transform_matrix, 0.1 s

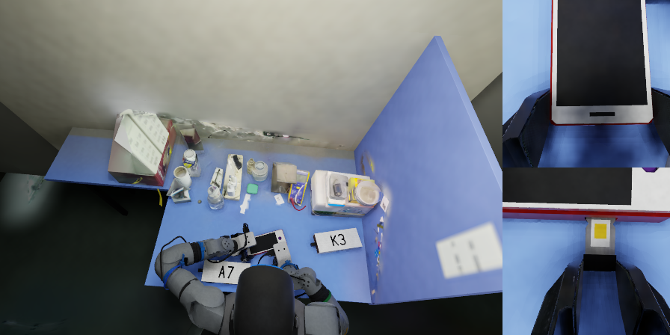R 188 -64 19, 49 18 -86, 34 -94 0, 23. L 226 48 15, 21 -59 -78, -94 -34 1, 69. Camera 6 42 1026, 50 2 -87, 8 -100 2
right matrix: 0.803 0.345 0.486 0.188 0.293 -0.939 0.181 -0.064 0.519 -0.003 -0.855 0.019; gripper: 0.023
left matrix: 0.270 -0.940 0.208 0.226 -0.729 -0.341 -0.594 0.048 0.629 0.009 -0.777 0.015; gripper: 0.069

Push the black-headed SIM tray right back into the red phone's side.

right matrix: 0.807 0.345 0.479 0.193 0.291 -0.939 0.185 -0.062 0.514 -0.010 -0.858 0.019; gripper: 0.013
left matrix: 0.271 -0.940 0.208 0.226 -0.728 -0.341 -0.594 0.049 0.630 0.009 -0.777 0.015; gripper: 0.058
